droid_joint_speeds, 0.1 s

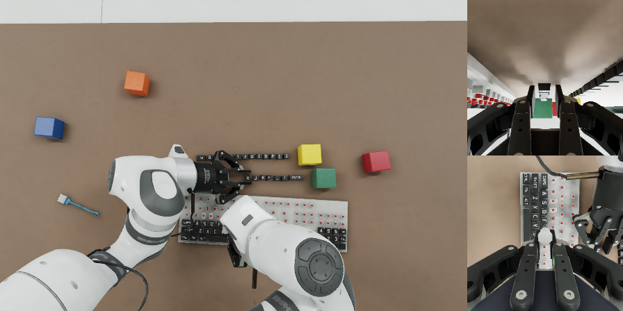R joints 42 -4 3 -134 22 145 -57, 371 19 128, 3 35 -94, 100 -7 0, 15. L joints -16 22 -20 -121 -84 142 -48, 492 -24 17, 1 -82 -58, 100 1 0, 28. Camera 457 4 867, 11 0 -99, -1 -100 0

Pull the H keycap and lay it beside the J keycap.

[0.01, 0.03, 0.00, -0.02, 0.02, 0.05, -0.02, 1.00, 0.10, -0.37, 0.03, -0.25, 0.15, -0.22, -0.16, 0.68]
